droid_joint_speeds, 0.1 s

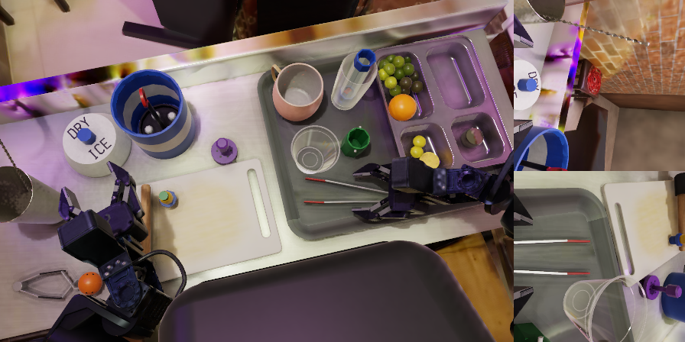R joints 33 -70 14 -124 -21 12 28, 243 -203 38, 20 68 -71, 96 -29 0, 60. L joints 39 31 -17 -147 25 18 59, 327 239 191, 90 33 -29, 34 -94 0, 69. Camera 152 15 821, 22 -4 -98, -20 -98 0

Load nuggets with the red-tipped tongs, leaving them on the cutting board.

[-0.21, 0.24, 0.23, 0.20, 0.21, -0.02, 0.11, 0.44, 0.00, 0.00, 0.00, 0.00, 0.00, 0.00, 0.00, 0.34]
